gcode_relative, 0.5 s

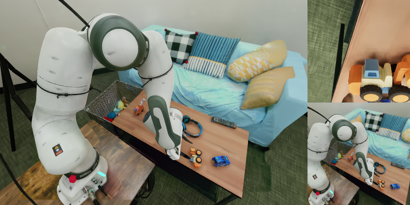R 372 -347 92, 25 -65 -72, 93 36 -1, 90. Camera 3 -359 820, 56 40 -73, 58 -82 0

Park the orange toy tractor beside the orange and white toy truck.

G91 G1 X-1.0 Y0.8 Z-0.2 A0.1 B0.2 C0.1 S90.2
